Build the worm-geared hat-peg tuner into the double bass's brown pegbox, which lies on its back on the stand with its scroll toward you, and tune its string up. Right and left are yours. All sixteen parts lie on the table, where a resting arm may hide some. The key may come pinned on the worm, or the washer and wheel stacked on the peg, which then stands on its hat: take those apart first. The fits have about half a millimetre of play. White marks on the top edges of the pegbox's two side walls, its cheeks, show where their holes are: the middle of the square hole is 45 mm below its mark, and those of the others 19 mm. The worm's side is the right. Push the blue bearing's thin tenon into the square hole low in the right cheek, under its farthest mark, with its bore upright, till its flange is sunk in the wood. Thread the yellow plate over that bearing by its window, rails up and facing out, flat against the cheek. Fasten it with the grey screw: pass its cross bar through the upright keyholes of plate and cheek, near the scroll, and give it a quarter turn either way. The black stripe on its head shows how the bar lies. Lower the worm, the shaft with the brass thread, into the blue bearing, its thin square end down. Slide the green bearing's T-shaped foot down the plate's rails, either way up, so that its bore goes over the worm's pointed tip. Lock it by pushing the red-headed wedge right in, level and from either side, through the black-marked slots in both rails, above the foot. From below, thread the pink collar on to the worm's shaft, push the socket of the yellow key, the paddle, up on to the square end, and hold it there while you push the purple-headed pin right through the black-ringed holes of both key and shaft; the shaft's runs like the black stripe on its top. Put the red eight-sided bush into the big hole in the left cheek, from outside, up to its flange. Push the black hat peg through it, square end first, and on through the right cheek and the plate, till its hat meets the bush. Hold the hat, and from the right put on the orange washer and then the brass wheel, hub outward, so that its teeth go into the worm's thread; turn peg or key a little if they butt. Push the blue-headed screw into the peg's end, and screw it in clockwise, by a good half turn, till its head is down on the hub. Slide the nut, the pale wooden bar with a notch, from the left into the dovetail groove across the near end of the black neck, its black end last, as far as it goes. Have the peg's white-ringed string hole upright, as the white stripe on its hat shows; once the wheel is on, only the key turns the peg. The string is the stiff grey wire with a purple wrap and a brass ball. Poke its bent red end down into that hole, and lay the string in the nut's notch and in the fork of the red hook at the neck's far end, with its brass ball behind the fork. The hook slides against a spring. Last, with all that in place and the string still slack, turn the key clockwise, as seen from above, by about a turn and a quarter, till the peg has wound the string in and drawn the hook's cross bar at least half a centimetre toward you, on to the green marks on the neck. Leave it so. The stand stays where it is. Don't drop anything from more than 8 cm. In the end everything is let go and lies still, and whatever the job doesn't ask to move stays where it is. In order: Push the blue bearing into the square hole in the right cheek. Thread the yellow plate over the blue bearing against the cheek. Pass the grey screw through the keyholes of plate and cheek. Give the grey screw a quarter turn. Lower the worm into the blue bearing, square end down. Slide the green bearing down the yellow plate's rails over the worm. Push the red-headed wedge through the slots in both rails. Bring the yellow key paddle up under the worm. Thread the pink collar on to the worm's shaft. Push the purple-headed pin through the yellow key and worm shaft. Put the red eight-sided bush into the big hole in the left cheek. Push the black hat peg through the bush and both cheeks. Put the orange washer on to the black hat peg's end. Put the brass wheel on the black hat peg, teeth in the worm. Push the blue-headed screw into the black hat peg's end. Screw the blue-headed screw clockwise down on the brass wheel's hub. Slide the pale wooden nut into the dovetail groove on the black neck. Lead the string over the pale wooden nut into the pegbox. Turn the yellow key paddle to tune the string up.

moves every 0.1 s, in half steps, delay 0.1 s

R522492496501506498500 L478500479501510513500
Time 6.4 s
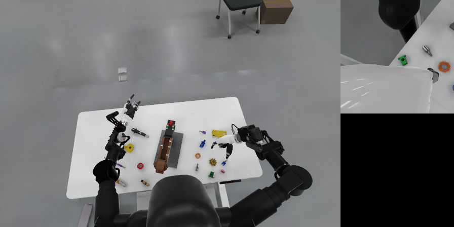C560 R559763334471568433431534564088e608691282 L439741414564447556456534583087e417725299

R545486492504512498500 L458498458503518527500
R564480489507518497500 L422502440500520542500
R571478486507522497500 L414502427497524547500
R580476483506524495500 L400498420490522552500
R586474485507524493500 L396496415485518556500
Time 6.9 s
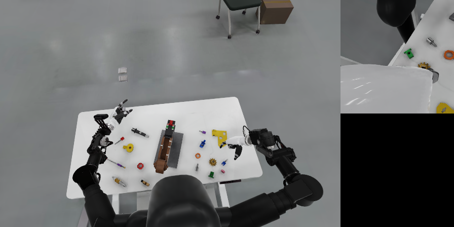C560 R572759332465571439440532573088e611687272 L427741400586471541464522591087e398718290

R592472484509526494500 L396488415482512553500
R593472483508528496500 L398488416479506551500
R590474480508526496500 L399488414475500546500
R589474482506526495500 L400488412470498542500
R583476483506524495500 L408488418470494535500
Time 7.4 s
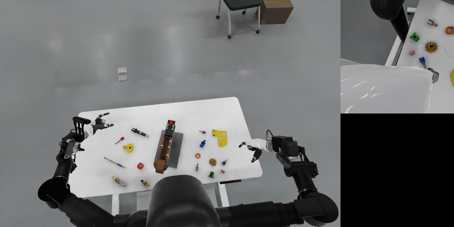C560 R593752328456577454459529586088e613682257 L403742377592520533462526589087e380699273

R578478484506522495500 L417486427472492526500
R569480485505520496500 L428490435473492520500
R564480486505518496500 L437490443476492517500
R537490492504512498500 L466492469487496508500
R513498495 L489494492
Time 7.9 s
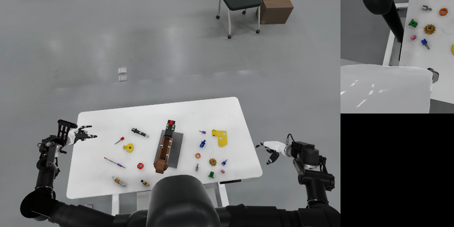C560 R610746325452581465475525593088e613680249 L385740361584546530451538579087e376689263

hold
hold
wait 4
R468500507500500503500
R435498513501498506500
R403494520501496508500
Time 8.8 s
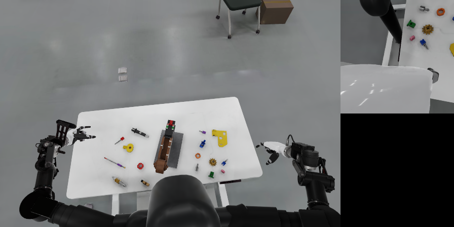C560 R607746325450580467477525594088e612680248 L384740360583546530451538578087e376689262

R388492524502498511500
R376492527504496515500
R372490532506494519500
R370490531504496522500
R369488533503498527500
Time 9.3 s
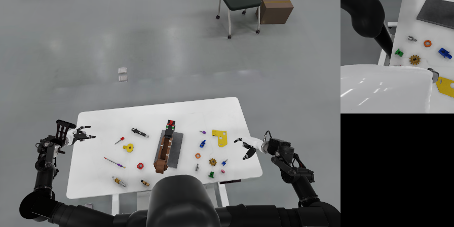C560 R577744332439573469473518595088e613681253 L384740360583546530451538578087e376689262

R369486533503498531493
R368486531500498534493
R368486531497502542494
R368486531495506548500
R380492531488510555495
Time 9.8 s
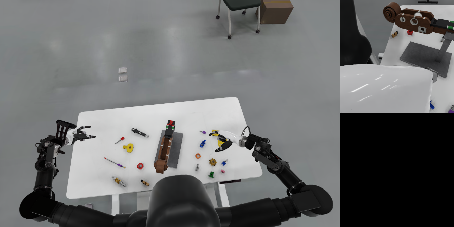C560 R544740342417548472472508596081e612685266 L384740360583546530451538578087e376689262

R388494531483510562500
R414502532477514560495
R430510529473516559500
R449518527470518557495
R459526523465518556500
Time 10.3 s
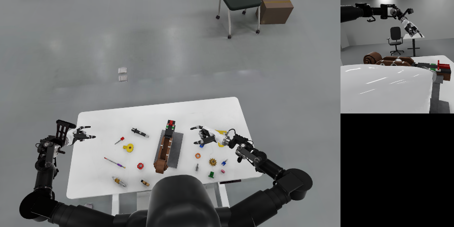C560 R523737350402498481481510598073e609694280 L384740360583546530451538578087e376689262

R471530524464518555494
R476534520462518554500
R483538517460518553495
R487540515459518552500
R492542514457516550495
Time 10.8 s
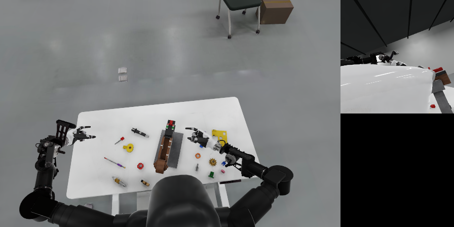C560 R516744358418444511487537592063e603711287 L384740360583546530451538578087e376689262

R493544510457516550500
R497546508457516550495
R500546507456514552500
R504548505456514552495
R503548502457514550500
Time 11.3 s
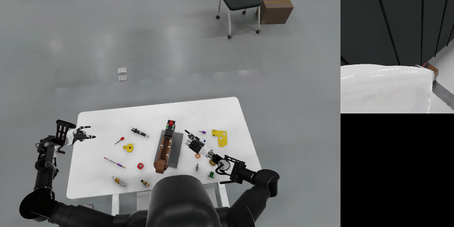C560 R517754361455425549475563574054e597726287 L384740360583546530451538578087e376689262

R504550501457512550495
R506548499459512552500
R510550497458514553494
R509550494458514553500
R512550494460514553495
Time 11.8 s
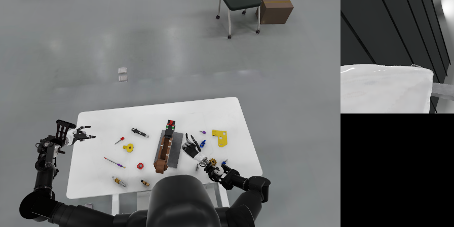C560 R520766362498440580450570552044e592738282 L384740360583546530451538578087e376689262

R515550493462514554500
R517550490462514554495
R515552489462514554500
R518552488464516555500
R522552486465520556500
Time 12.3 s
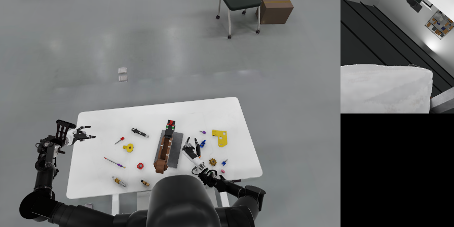C560 R525778362532479592424553538037e587747273 L384740360583546530451538578087e376689262

R523552485465520556500
R523552485467520557500
R529548486471522555500
R531548488470524552500
R531544488475522546500
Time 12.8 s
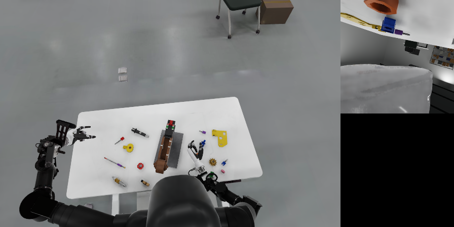C560 R532788360547522585413523542037e582753263 L384740360583546530451538578087e376689262

R525536488480520542500e471520455
R523532492482518536500e470518456
R515534486481514531500
R507518493491508516500
R500504497e490504490
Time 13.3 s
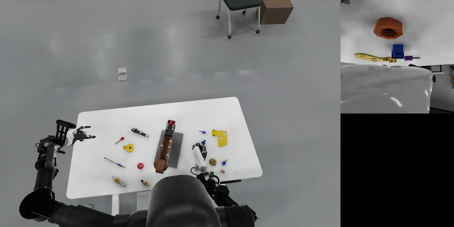C560 R540797358547556568417501556037e576757254 L384740360583546530451538578087e376689262

hold
R500504497
hold
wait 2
R503516507
R506528512
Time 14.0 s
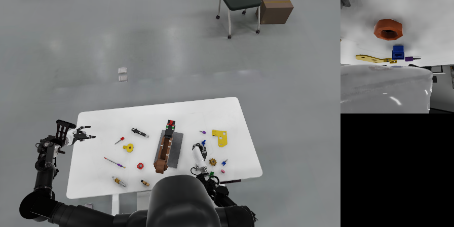C560 R540799358547556568417500556037e575757253 L384740360583546530451538578087e376689262

R507528515
R506526516e475508507
R505520513e476508503
R498516506
R498506506
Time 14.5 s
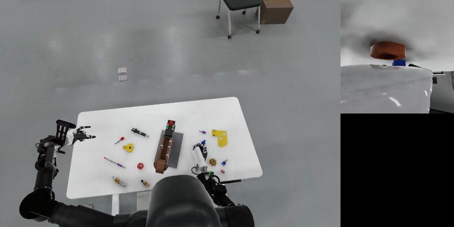C560 R542806360547557568417501556037e570759255 L384740360583546530451538578087e376689262

R499498504
R499496504500500500465
R500496503500500500465
R500496503500500500483
R500496503500500500483
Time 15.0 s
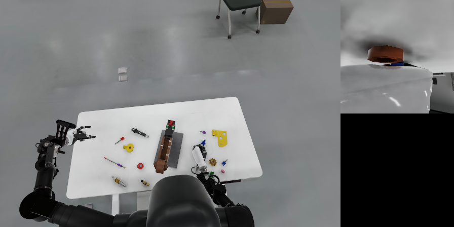C560 R542806360547557568417501556021e570759256 L384740360583546530451538578087e376689262

R502498501500500500483
hold
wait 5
R496470495501498496490
R491438489501494491490
R486438485504484471490
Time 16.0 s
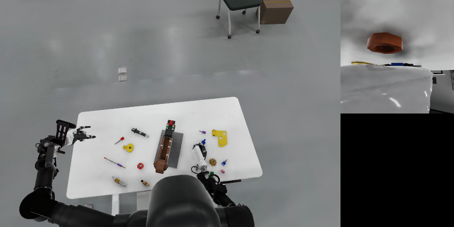C560 R541801361547556568417502555021e572758255 L384740360583546530451538578087e376689262

R487450484506478450490
R489452488508478440490
R488450489512478438490
R486446492515482437490
R486446492518486437490
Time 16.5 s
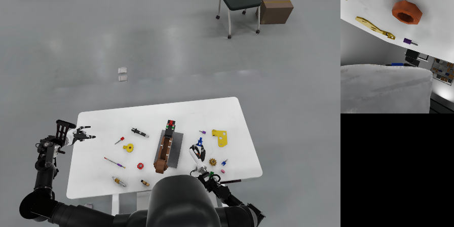C560 R536788356553526581418541541021e583753256 L384740360583546530451538578087e376689262

R483442493524490438490
R483442493528492439490
R480442493532496441490
R480442493535498444490
R479444492540500447490
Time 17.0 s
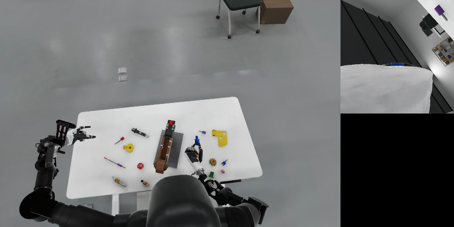C560 R531774353547475585449570550021e587750262 L384740360583546530451538578087e376689262

R477444491543502450490
R477452491543504457490
R478456489543502464490e465524480
R480462491540502472490e465524473
R480482486532502476490
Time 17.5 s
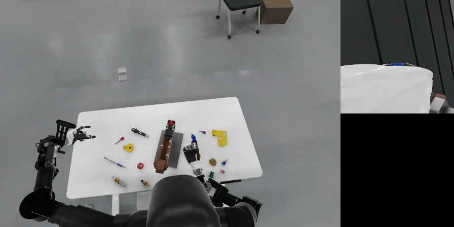C560 R526758351528427562478558578021e582753263 L384740360583546530451538578087e376689262

R490490493516502487490
hold
hold
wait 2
R495482497508500486490
R489464495512500472490
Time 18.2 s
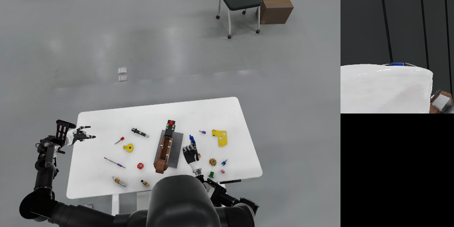C560 R524756350520418553484551585021e580754262 L384740360583546530451538578087e376689262

R490468493518500461490
R487478491521500453490e511498478
R487496491520502448490e507502473
R483516483518502447490
R483526486520500443490
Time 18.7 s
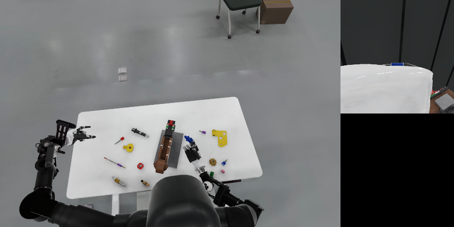C560 R520750347485408537503537593021e583753260 L384740360583546530451538578087e376689262

R485532490523500443490
R486540492524502446490e496504488
R487548494521502449490e489510480
R485566487511502456490
R488564489513502460490
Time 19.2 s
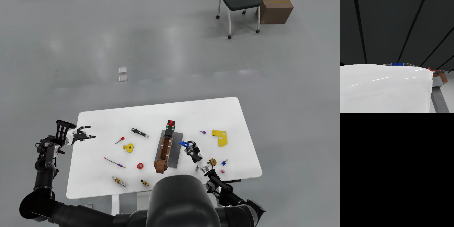C560 R515757345444419519515513598021e584753259 L384740360583546530451538578087e376689262

R490560493513500468490
R494558498510500475490e469518493
R496534499504500488490e475514487
R493518495
R498504496
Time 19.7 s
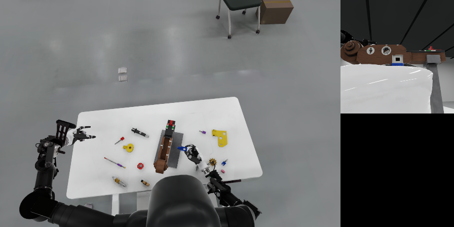C560 R513771343425435513518499598021e580755259 L384740360583546530451538578087e376689262

hold
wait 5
R494492501
R489482502
R488476504
R487474505e489508478
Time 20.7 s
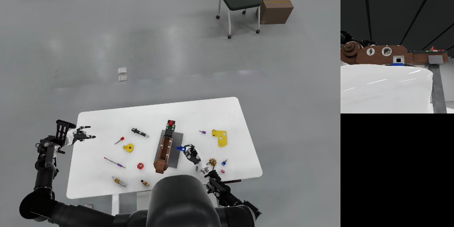C560 R511769343425435513517500598021e580755258 L384740360583546530451538578087e376689262

R485472504e484510474
R478476497
R482474502
R483474503
R485480504
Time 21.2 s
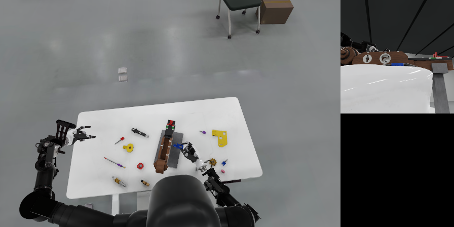C560 R507762344425435513517500598021e578756255 L384740360583546530451538578087e376689262

R485488504
R490494503
R494496501e492504494
Re493504493
hold
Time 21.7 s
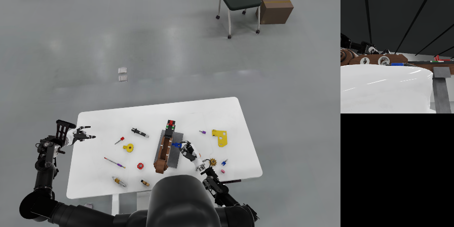C560 R505760345425435513518499598021e577756255 L384740360583546530451538578087e376689262

hold
hold
R494500501
R490500503
R488500504
R488498504
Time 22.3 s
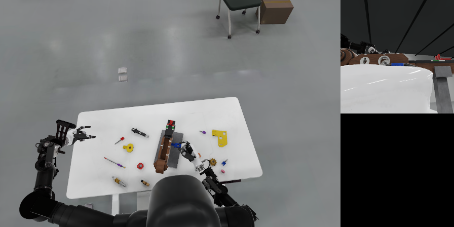C560 R504760345425435513518500598021e576757255 L384740360583546530451538578087e376689262

R493498503
hold
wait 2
R489500502
R479500505
R478498504
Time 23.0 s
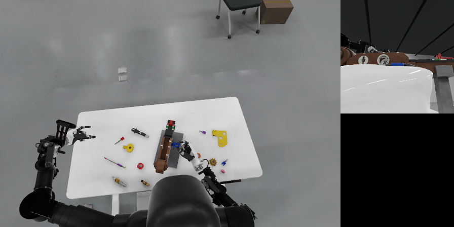C560 R502760345425435513518500598021e574757255 L384740360583546530451538578087e376689262

R480498503
R489500502
R494500501
hold
hold
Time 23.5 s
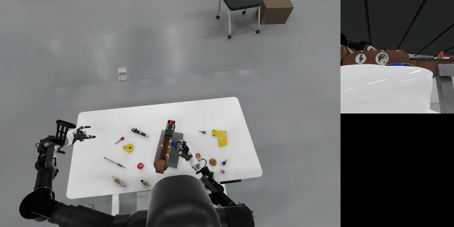C560 R499760346425435513518500598021e572758256 L384740360583546530451538578087e376689262

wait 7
R497500500498500499521
R497500500498500499521
R497500500500500500514
hold
hold
hold
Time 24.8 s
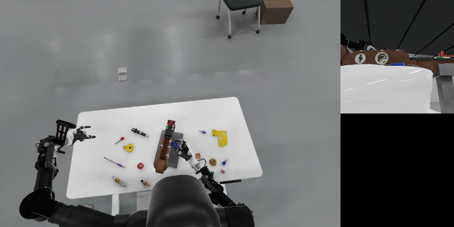C560 R499760346425435514518500598033e573758256 L384740360583546530451538578087e376689262

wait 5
R525520496500500497500
R547538492
R567550513494500474505
R572548529492498453505
R580536542494498439508
R579534548495498435507
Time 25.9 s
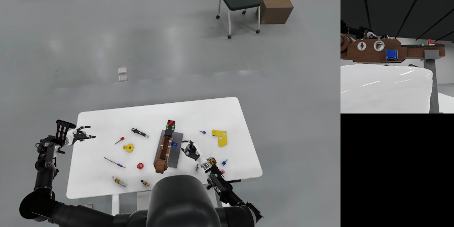C560 R509768348415449514516501599035e581755257 L384740360583546530451538578087e376689262

R579528551495498435508
R577526550495498435507
R576524551495496435508
R575524553495496435507
R576520556496498436508
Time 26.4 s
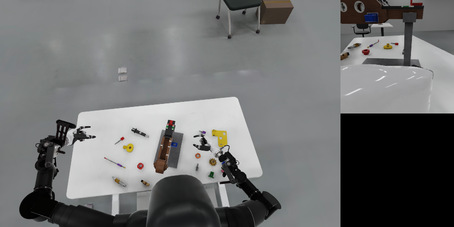C560 R530780361402513513513500599045e597740268 L384740360583546530451538578087e376689262

R576520556496498436507
R574522557496496436508
R572518558495498438507
R567516557495498441508
R558514556496498443507
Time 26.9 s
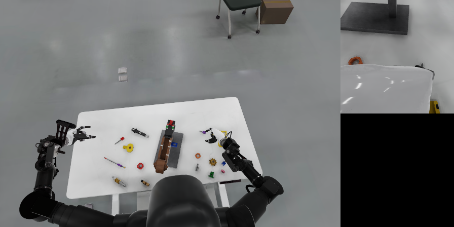C560 R549790372426567507510500600055e598731282 L384740360583546530451538578087e376689262

R550512550496498451500
R541510546497498456500
R535512537497498463500
R527510531497498469500e468484539
R513504519500500483500e483488525
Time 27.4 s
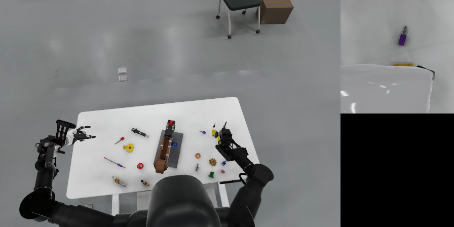C560 R563796382461592502508502600058e590727294 L384740360583546530451538578087e376689262

R500490514
R498496503
hold
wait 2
R497514500
R494530501
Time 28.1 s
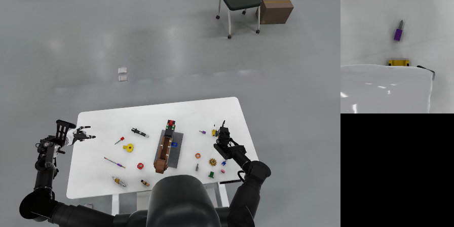C560 R564796384465594502508501600058e588726297 L384740360583546530451538578087e376689262

R494538498
R493538495
R496530495
R496524495
R498516496499500502486
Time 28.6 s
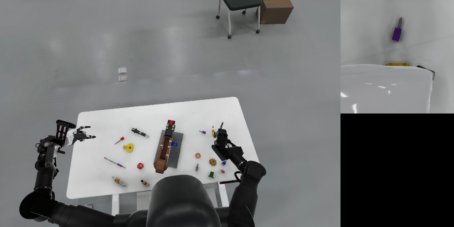C560 R562802385465594503508500600058e584729297 L384740360583546530451538578087e376689262

R500512497499500502486
R502508497498500499460
R501504496498500499460
R501504496500498500461
R501504496500498500461
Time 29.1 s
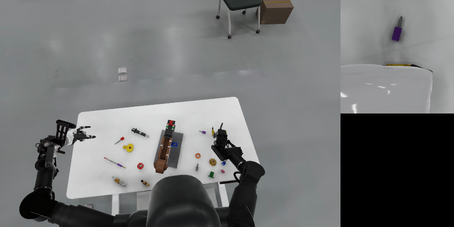C560 R562804385465593503508500600043e583729297 L384740360583546530451538578087e376689262

R502504497498500499461
R502504497
R502502497
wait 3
R498470496500500503490
R497438493501500506490
R474410484506502526490
R452402471509504543490
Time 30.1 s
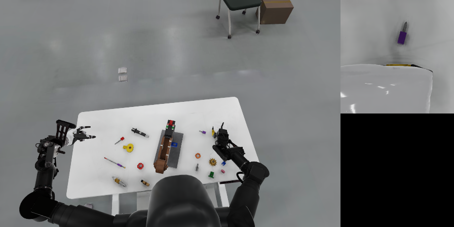C560 R560797382459591502508502600043e588727295 L384740360583546530451538578087e376689262

R445404456510504549490
R440406450510504551490
R439406447509504553490
R438408446508504555490e546468452
R438410446509504553490e540468457
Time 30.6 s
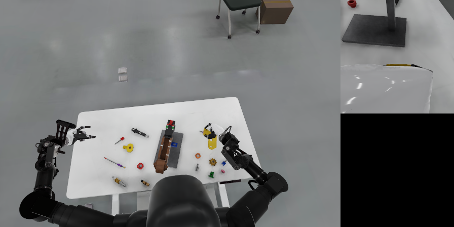C560 R544773372425565509511499599043e601724284 L384740360583546530451538578087e376689262

R440398453512506552490
R435402449511504554490
R430412446508504555490
R434418448508504552490e506512475
R434420451509502550490e498520482
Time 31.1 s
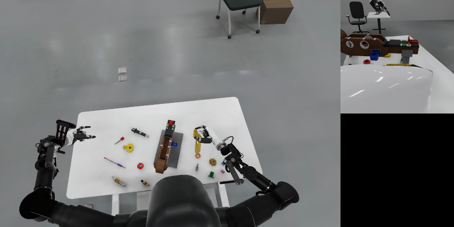C560 R525747357403515517517498599043e607722273 L384740360583546530451538578087e376689262

R444424461509502543490
R449432464506502541490
R471460479503502524490
R490486493501502506490
R500494503
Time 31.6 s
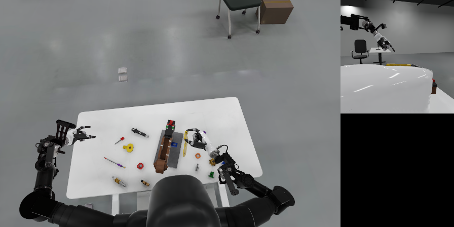C560 R513733349403484518518499598043e605728270 L384740360583546530451538578087e376689262

R500490503
R500490503
R500490503e497508498
R500492503
hold
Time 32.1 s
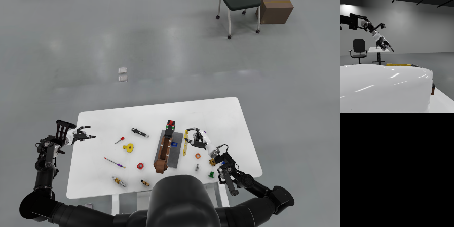C560 R514732349403485519519498598043e605728270 L384740360583546530451538578087e376689262

hold
hold
hold
hold
hold
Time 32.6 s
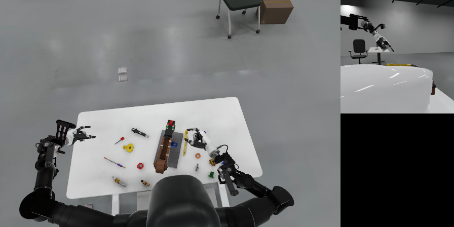C560 R514732349403485519519499598043e605729270 L384740360583546530451538578087e376689262

hold
R493496495501500506490
R489494492503500510490
R488494489502500511490
R490496490500500510490
R490496493501500508490e484532484
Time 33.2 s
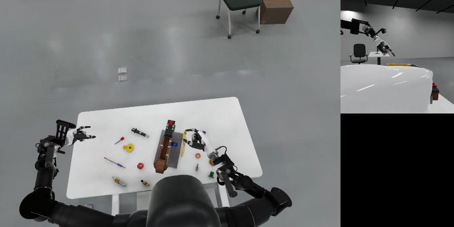C560 R512731348404478519519498598043e603732268 L384740360583546530451538578087e376689262

R492496494501500506490e481534482
R490502490498500506490
R493500493
R495498497501500506490
R495498497501500506490e486522488
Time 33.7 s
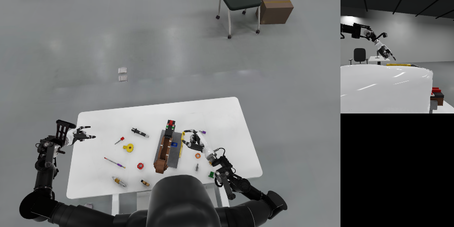C560 R510730346405474518519498598043e600737266 L384740360583546530451538578087e376689262

R495500497499500504490e483524486
R493502495498502506490
R495500497
R495498497502500504490
R495498497
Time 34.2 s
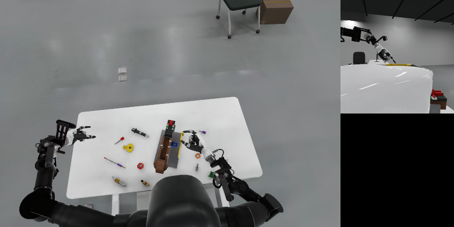C560 R509729345406470519520498598043e597741264 L384740360583546530451538578087e376689262

R495500497499500504490e485520487
R497498498e482522485
R493502495499500504490
R495498497501500506490
R495498497
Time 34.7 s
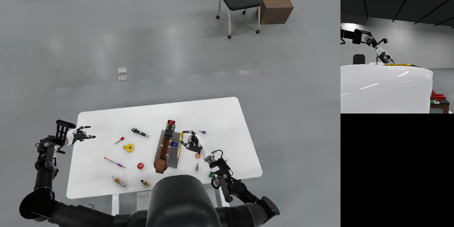C560 R507728344407467518520497598043e595744261 L384740360583546530451538578087e376689262

R497500498500500503490
R497500498e486514488
Re488512489
hold
hold
